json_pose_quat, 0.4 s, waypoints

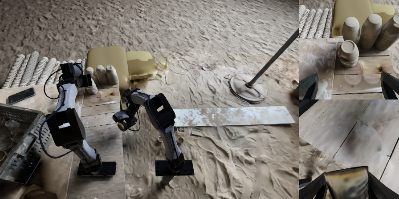R 232 87 545, -46 48 -75, 76 64 -5, 56. L 459 328 707, 74 10 -67, 13 -99 0, 87. Camera -187 -48 1427, 57 -3 -82, -2 -100 2
{"right": {"position": [0.232, 0.087, 0.545], "rotation": [0.331, -0.402, -0.844, -0.129], "gripper": 0.056}, "left": {"position": [0.459, 0.328, 0.707], "rotation": [0.025, -0.912, -0.061, -0.406], "gripper": 0.087}}

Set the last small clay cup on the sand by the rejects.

{"right": {"position": [0.274, -0.046, 0.474], "rotation": [0.218, -0.469, -0.847, -0.120], "gripper": 0.053}, "left": {"position": [0.460, 0.328, 0.707], "gripper": 0.088}}
